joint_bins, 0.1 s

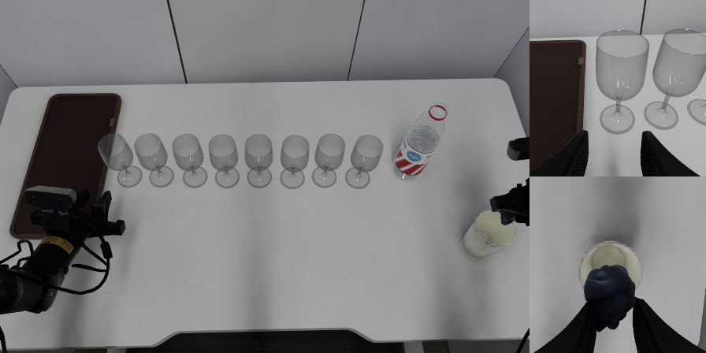R joints -20 89 -66 -1 62 -22, 296 -415 177, 16 -6 -98, 3 -100 7, 24. L joints 14 96 -19 28 -50 -10, 357 316 110, 89 -14 -44, -15 -99 2, 36. Camera -4 1 866, 47 0 -88, 0 -100 0

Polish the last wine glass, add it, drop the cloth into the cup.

128 128 128 128 128 128 0 128 128 128 128 128 128 92
